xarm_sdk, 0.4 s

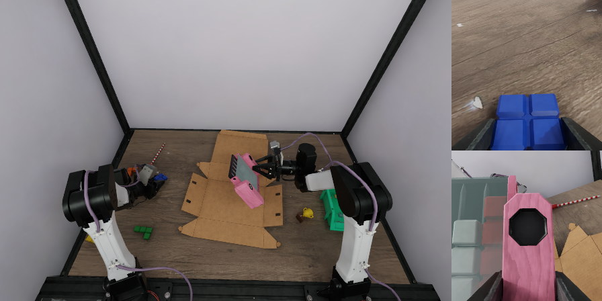R 398 -66 152, 8 100 -4, 95 -8 -31, 30. L 419 336 16, 74 -49 -46, -55 -84 1, 42. Camera -130 48 804, 68 0 -73, 2 -100 1
right.set_servo_cartesian([398.2, -65.6, 152.4, -96.9, -71.6, 2.1])
right.set_gripper_position(291)
left.set_servo_cartesian([419.3, 336.0, 16.3, 179.3, -62.8, -32.7])
left.set_gripper_position(404)

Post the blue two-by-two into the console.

right.set_servo_cartesian([400.5, -67.4, 160.6, -100.5, -50.7, 1.1])
right.set_gripper_position(0)
left.set_servo_cartesian([420.8, 332.3, 16.8, 177.5, -64.8, -31.8])
left.set_gripper_position(302)
